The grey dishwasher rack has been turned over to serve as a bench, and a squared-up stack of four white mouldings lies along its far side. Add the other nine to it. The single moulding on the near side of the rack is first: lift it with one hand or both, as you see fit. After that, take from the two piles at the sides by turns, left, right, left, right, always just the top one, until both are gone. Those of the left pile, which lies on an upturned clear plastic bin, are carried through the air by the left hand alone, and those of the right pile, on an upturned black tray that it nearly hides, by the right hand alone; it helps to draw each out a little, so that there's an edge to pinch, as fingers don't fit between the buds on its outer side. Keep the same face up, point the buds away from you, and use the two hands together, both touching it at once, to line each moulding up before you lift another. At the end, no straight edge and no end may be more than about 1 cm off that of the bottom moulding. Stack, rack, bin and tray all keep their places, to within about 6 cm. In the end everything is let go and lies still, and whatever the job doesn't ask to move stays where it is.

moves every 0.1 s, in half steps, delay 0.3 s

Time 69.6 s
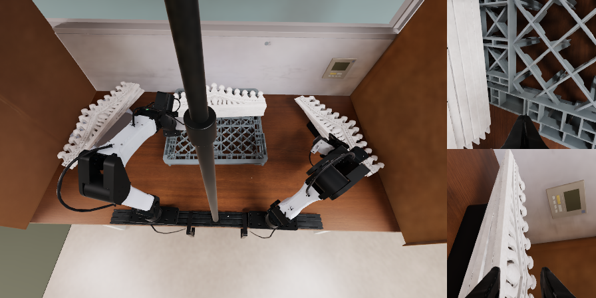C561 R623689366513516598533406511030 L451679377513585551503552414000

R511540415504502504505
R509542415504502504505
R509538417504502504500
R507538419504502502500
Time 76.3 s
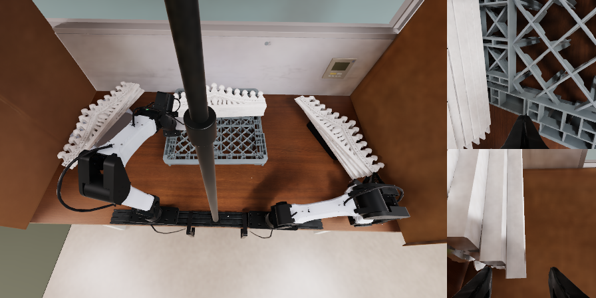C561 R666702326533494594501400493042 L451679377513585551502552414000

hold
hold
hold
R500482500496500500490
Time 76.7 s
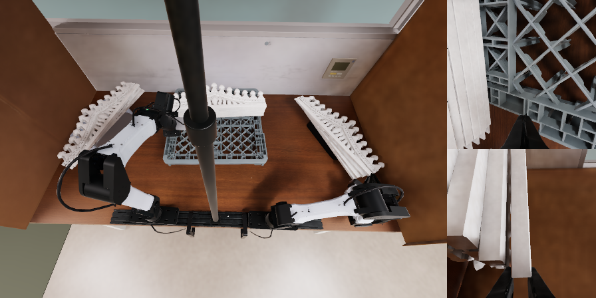C561 R666702326533494594501400493012 L451679377513585551502552414000

R500460500494500498490
R500436500491500493490
R496424500491500487490
R497434482493500483490
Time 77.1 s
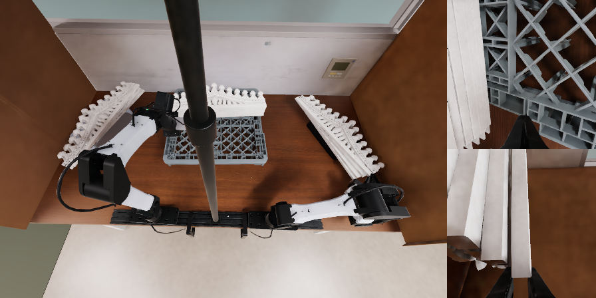C561 R667702326533496594504400494012 L451679377513585551502552414000

R495452466497500484490
R494474450499498490490
R494482432
R491490445502494498505
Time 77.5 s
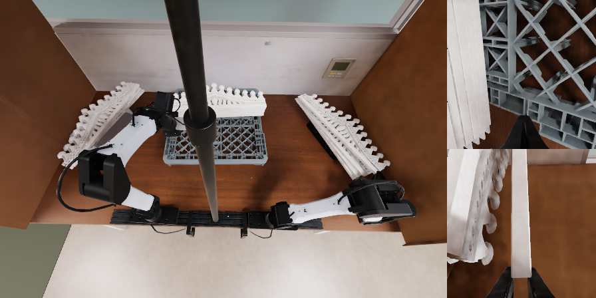C561 R668695326534499594503400498012 L451679377513585551502552414000

R489494465504490498500
R487510487508486499514
R487532493510486503506
R487550491509490513516
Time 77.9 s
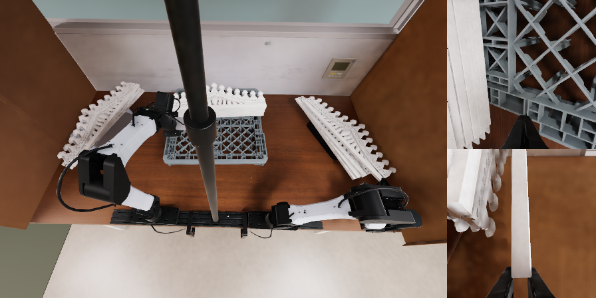C561 R669695317537499593501400499012 L451679377513585551502552414000

R487550491505492518512
R490532497503494510514
R490524503502496504507
R489520513
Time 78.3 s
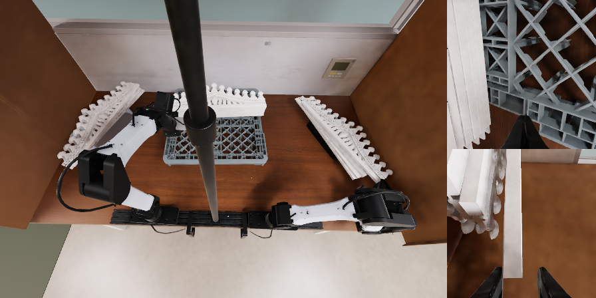C561 R669698317534495594499400495030 L451679377513585551502552414000

R488520519
R486520523
R486520523
R486522523
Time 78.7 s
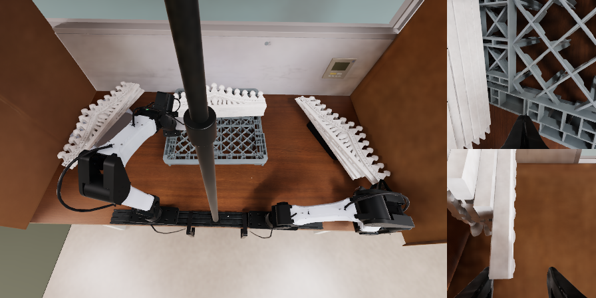C561 R668700317533494594500400494040 L451679377513585551502552414000

R484522521
R482524522500502506500
R482524522500502506500
R483524517499500508500
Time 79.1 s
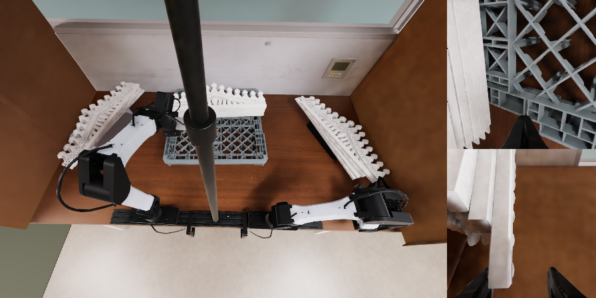C561 R668700320532494594499400493040 L451679377513585551502552414000

R487522511499500508500
R488522503498500506500
R488520501
R488520501
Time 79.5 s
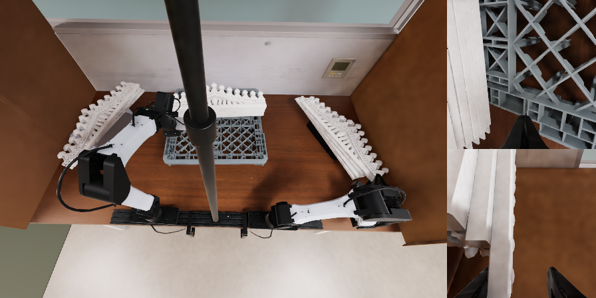C561 R667700324532494594500400493040 L451679377513585551502552414000

R488518501
R490516501
R494512500
R496508500
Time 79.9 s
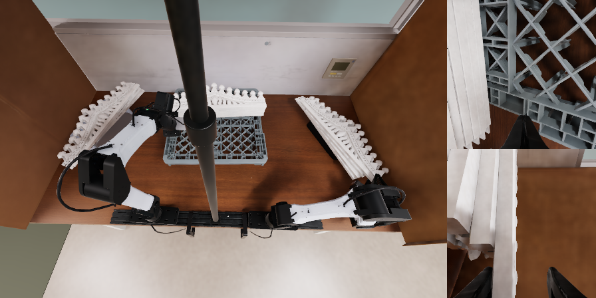C561 R667701324533494594501400493040 L451679377513585551502552414000

R498506500
R498506500
R498504500
R498504500
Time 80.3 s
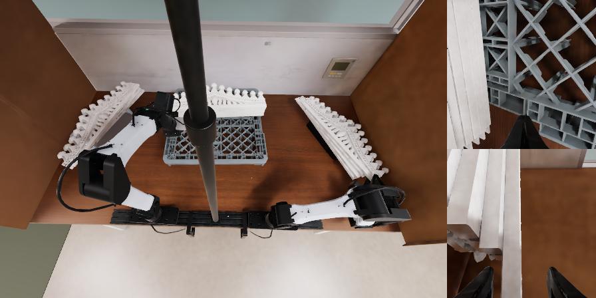C561 R666702324533494594501400494040 L451679377513585551502552414000

hold
hold
hold
hold
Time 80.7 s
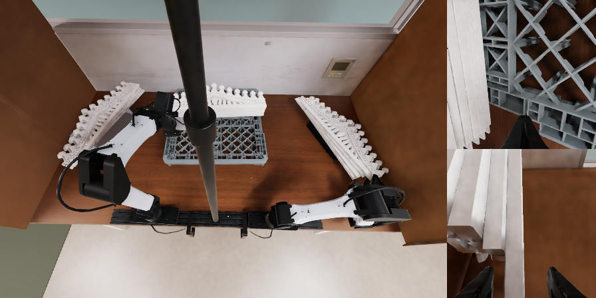C561 R666702324533495594501400494040 L451679377513585551502552414000

R504500504500502502500
R509500509500504502500
R509500507
R513498507500506498500
R517498507502508498500
R517498507502508498500
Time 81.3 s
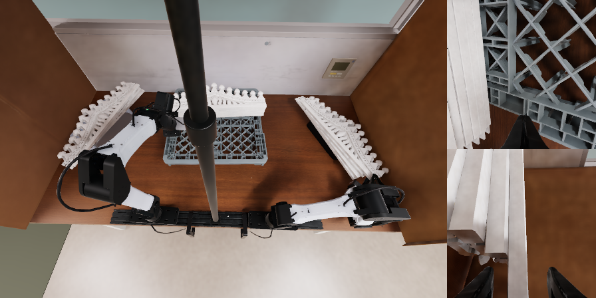C561 R666703325533495594503400494040 L451679377513585551502552414000

R512494503
R512490499
R510488497
R508488497
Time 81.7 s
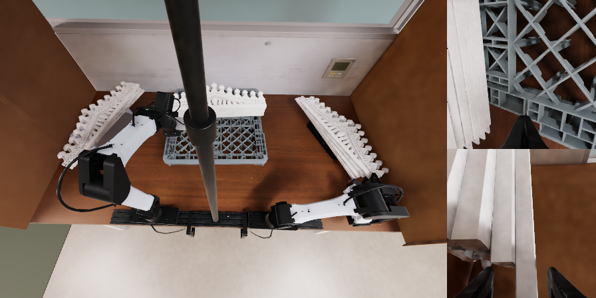C561 R666704326535495593503400494040 L451679377513585551502552414000

R508488497
R508490499
R506490500
R506492500
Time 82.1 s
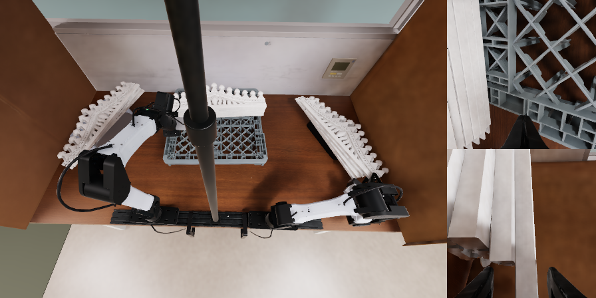C561 R667704326537495593502400494040 L451679377513585551502552414000

R506492500
R504494500
R502496500
hold
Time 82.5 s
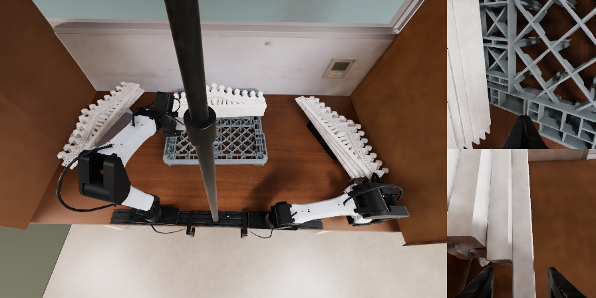C561 R667703326537495593503400493040 L451679377513585551502552414000

hold
R502498500500500500469
R500498500500500500469
R500498500500500500487
hold
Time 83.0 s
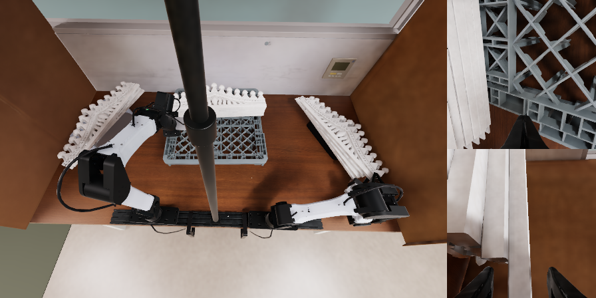C561 R668703326537494593502400493031 L451679377513585551502552414000

hold
hold
R500478500502500502490
R500458500506500502490
R500430500510500501490
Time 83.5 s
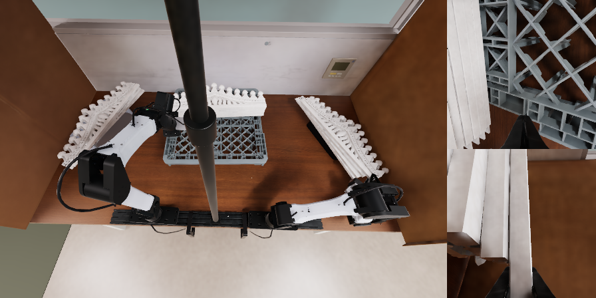C561 R668703326537494593502400493013 L451679377513585551502552414000

R500404500512500503490
R490374505516496503490
R481356510518494503490
R469354517521492506490
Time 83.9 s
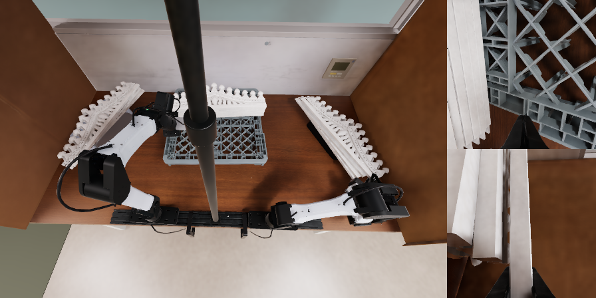C561 R668701326537493593503400492013 L451679377513585551502552414000

R460358523521490510490
R443372535519484512490
R429382542515480515490
R420422549509478513490
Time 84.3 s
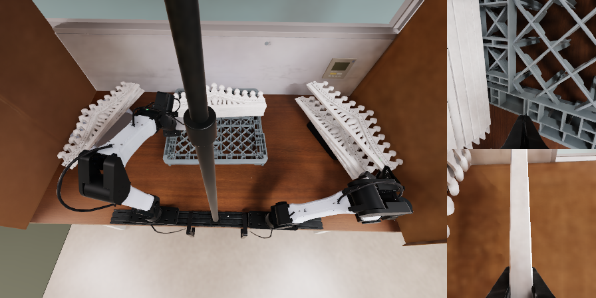C561 R667681327535485593500401484013 L451679377513585551502552414000

R414452549503478512490
R423480544499480510490
R423486542499480508490
R423484542498480504490
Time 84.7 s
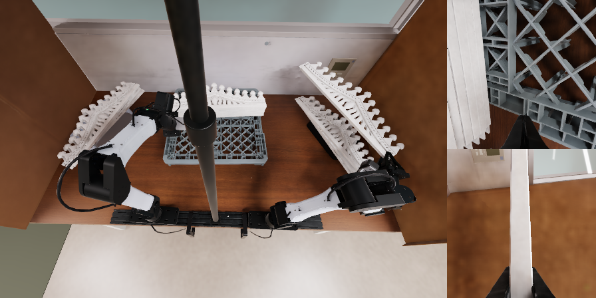C561 R657665335525480595505402478013 L451679377513585551502552414000

R423482542498482502490
R421482545500480502490
R419482545500480500490
R419486543502482500490
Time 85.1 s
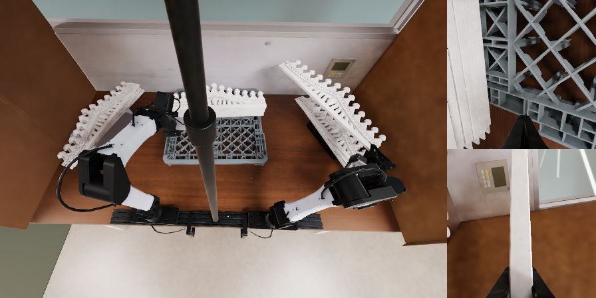C561 R645665343514483598511402481013 L451679377513585551502552414000

R417484543502482500490
R419484543502482500490
R423482542502482500490
R423482542502482500490
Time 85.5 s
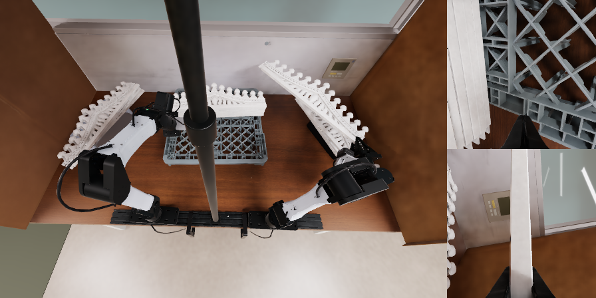C561 R631665352500484599514402484013 L451679377513585551502552414000

R421484541502482500490
R423486540502482500490
R423488540502482498490
R425490540504484498490
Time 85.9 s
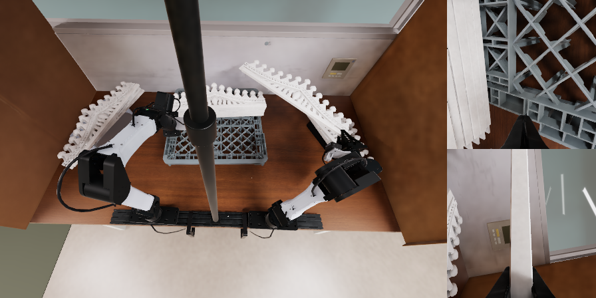C561 R619664359489484598516402486013 L451679377513585551502552414000

R427490540504484498490
R427490540504486498490
R429490542506488498490
R433492542506488500490
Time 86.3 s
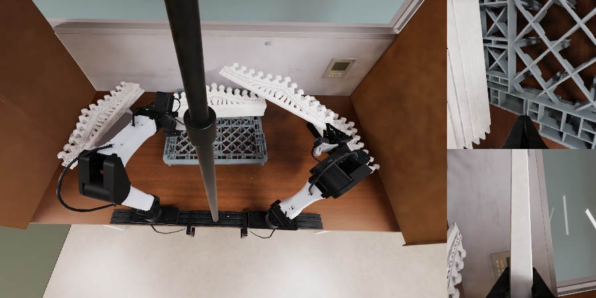C561 R606664367475484595518402488013 L451679377513585551502552414000

R435494541504488498490
R437498543500488498490
R439498545500488496490
R440490547503488492490
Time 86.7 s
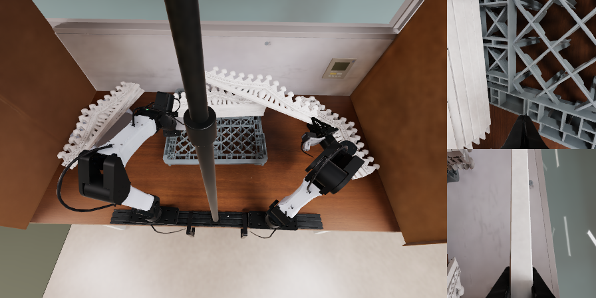C561 R592664375462483591517402489012 L451679377513585551502552414000

R442484551505488490490
R442484551505488490490
R442486551505488490490
R440488551505486490490
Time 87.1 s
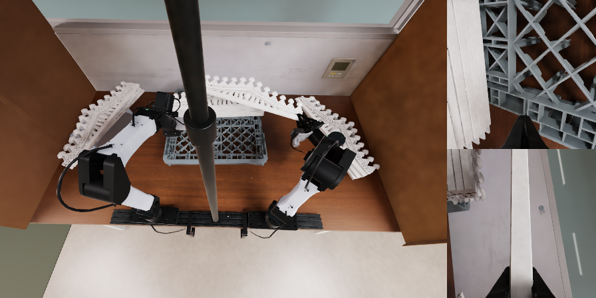C561 R580667381451486586519402495012 L451679377513585551502552414000

R442492553503486490490
R440496553503486492490
R438496553503486490490
R440498551503486492490
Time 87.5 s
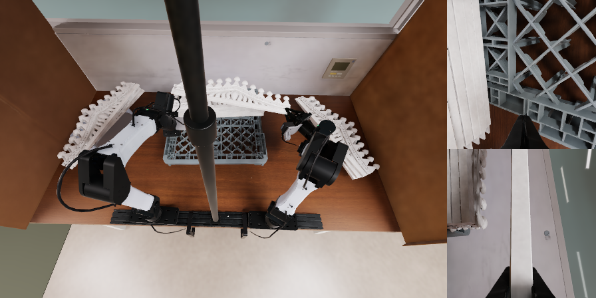C561 R568666389441489580515401498012 L451679377513585551502552414000

R463494535505492492490
R468498531505492494490
R472500530504492496490
R469502533502492496490
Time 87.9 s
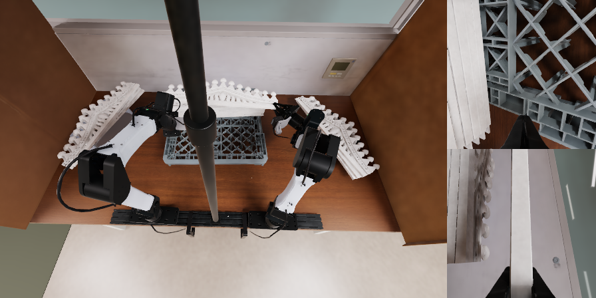C561 R556667396433492574512401500012 L451679377513585551502552414000

R470502527500492496490
R476498522502494496490
R487494515504496498490
R495500510
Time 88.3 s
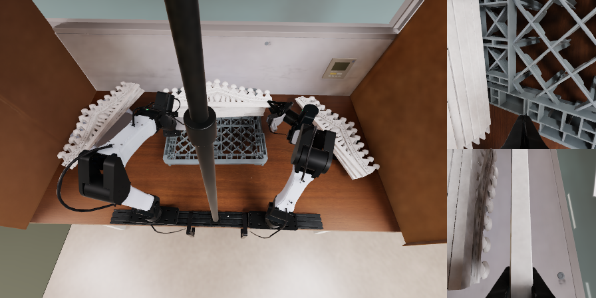C561 R551669400429493570510400501012 L451679377513585551502552414000

R499506508
R498508506
R498510504
R498510504
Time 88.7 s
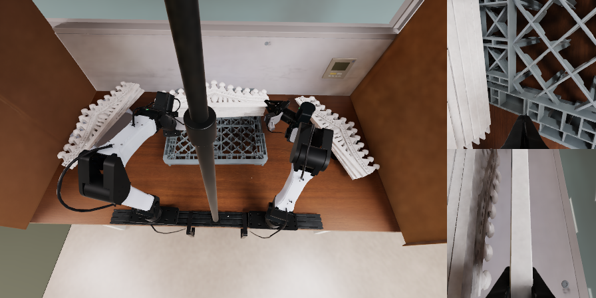C561 R549670402427494568509400501012 L451679377513585551502552414000

R496510502
R496506502
R496502500
hold
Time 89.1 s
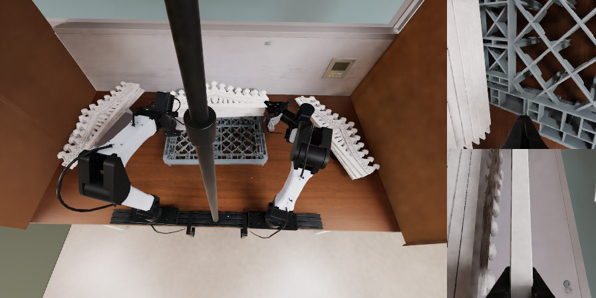C561 R549672403427494568509400500012 L451679377513585551502552414000

hold
hold
hold
hold
hold
